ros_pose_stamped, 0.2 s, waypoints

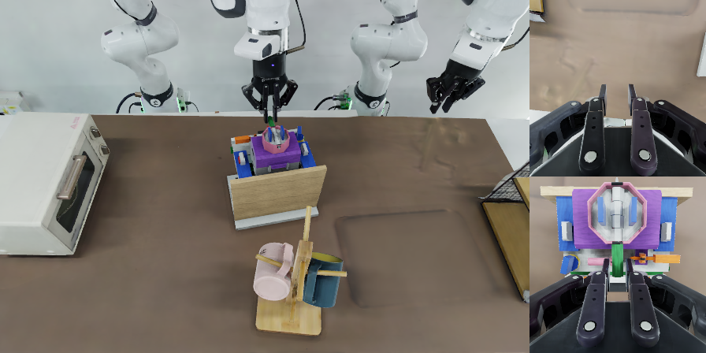R 428 1 297, 26 5 -97, 20 -98 1, 20. L 410 430 316, 0 0 -100, 11 -99 0, 28. Camera 1031 -35 884, -58 3 -81, 1 100 2
right_pose: {position: {x: 0.4283, y: 0.0012, z: 0.2974}, orientation: {x: -0.987, y: -0.098, z: -0.131, w: 0.010}}
right_gripper: {position: 0.0198}
left_pose: {position: {x: 0.4100, y: 0.4302, z: 0.3159}, orientation: {x: 0.999, y: 0.055, z: -0.001, w: 0.000}}
left_gripper: {position: 0.0284}

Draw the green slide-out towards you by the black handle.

right_pose: {position: {x: 0.4270, y: 0.0017, z: 0.3021}, orientation: {x: -0.987, y: -0.096, z: -0.129, w: 0.012}}
right_gripper: {position: 0.0205}
left_pose: {position: {x: 0.4101, y: 0.4301, z: 0.3160}, orientation: {x: 0.999, y: 0.055, z: -0.001, w: 0.000}}
left_gripper: {position: 0.0280}
